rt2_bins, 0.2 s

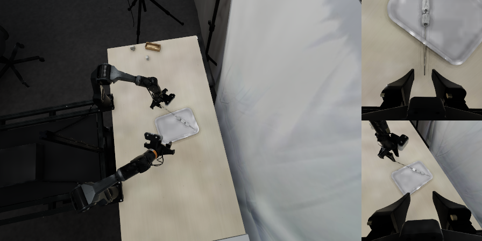R 378 -97 254, 45 45 -77, 86 -43 25, 54. L 389 203 63, 17 -18 -97, -73 -69 0, 43. Camera 432 -265 1200, 5 28 -96, 98 -18 0

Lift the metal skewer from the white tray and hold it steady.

0 128 128 128 128 128 128 119 128 128 128 128 128 128 148
